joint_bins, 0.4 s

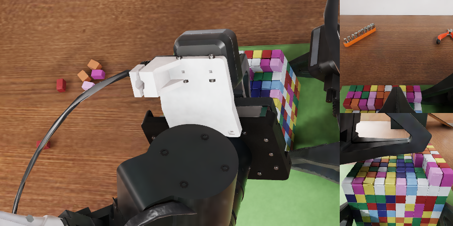R joints 15 135 48 58 -74 -28, 326 10 28, -2 99 -14, 100 2 0, 81. L joints -50 107 30 52 -48 -20, 340 40 87, 95 1 -30, 2 -100 1, 0. Camera 25 -203 698, 37 41 -83, 18 -91 -37

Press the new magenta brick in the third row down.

128 128 128 128 128 128 211 128 131 127 127 130 128 0
